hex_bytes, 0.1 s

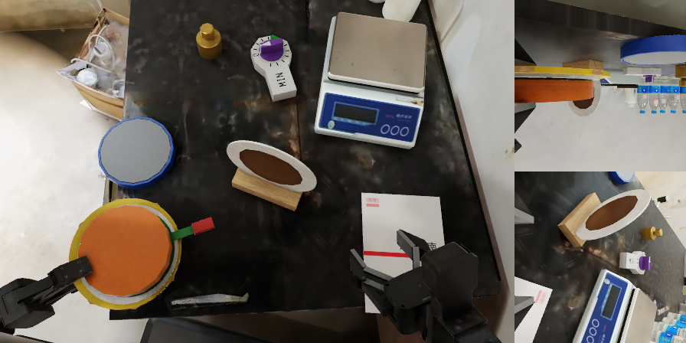R 175 596 109, -30 58 75, 93 0 37, 70. L -264 647 84, 86 1 51, 0 -100 1, 32. Camera 719, 0 93 36, 100 0 0

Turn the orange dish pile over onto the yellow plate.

80080080080080080058681B79A7EF8087C77F5FFF
